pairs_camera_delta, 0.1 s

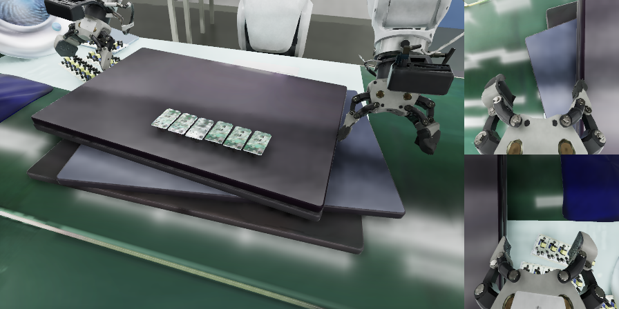R -368 -219 675, -34 94 8, -92 -35 17, 120. L 250 -8 462, -17 99 3, -92 -17 35, 119. Camera 364, 1 -73 -68

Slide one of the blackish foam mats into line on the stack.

R: position x=-12 y=+16 z=-9 rotation rx=-0.1 ry=+0.0 rz=+0.3 grip=+1 | L: position x=+10 y=+0 z=+12 rotation rx=+0.1 ry=-0.1 rz=-0.3 grip=+1
